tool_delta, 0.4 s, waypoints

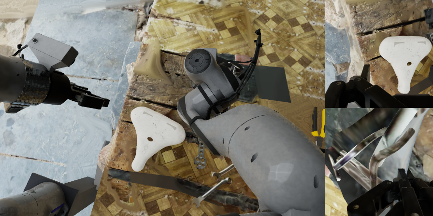R 199 777 292, 32 93 17, -76 36 -54, 5. L -186 536 161, 44 89 11, 81 -34 -48, 89. Camera 819, 0 97 23, 100 0 0

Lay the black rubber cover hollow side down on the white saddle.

R501487473489486496495 L500500500500500500501
